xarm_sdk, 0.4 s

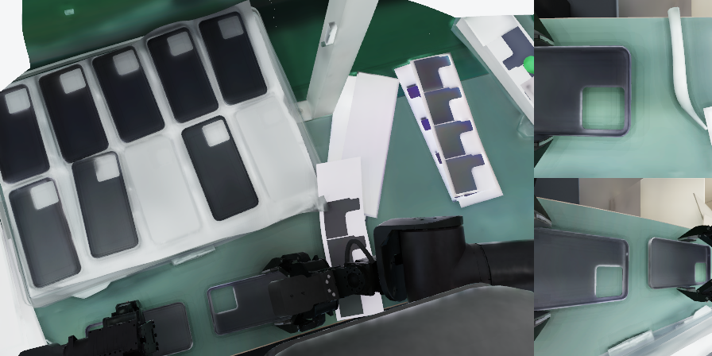R 173 31 10, 2 65 -76, 100 -3 0, 79. L 170 265 5, 0 5 -100, 100 -3 0, 79. Camera 183 42 865, 22 -6 -97, -27 -96 0
right.set_servo_cartesian([173.3, 31.2, 10.4, 179.6, -40.4, 88.5])
right.set_gripper_position(626)
left.set_servo_cartesian([169.7, 264.9, 4.8, 179.9, -3.0, 88.5])
left.set_gripper_position(627)

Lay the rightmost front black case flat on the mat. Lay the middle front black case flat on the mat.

right.set_servo_cartesian([171.7, 31.2, 10.1, 179.7, -40.4, 88.5])
right.set_gripper_position(709)
left.set_servo_cartesian([169.9, 264.8, 4.8, 179.9, -3.0, 88.5])
left.set_gripper_position(714)
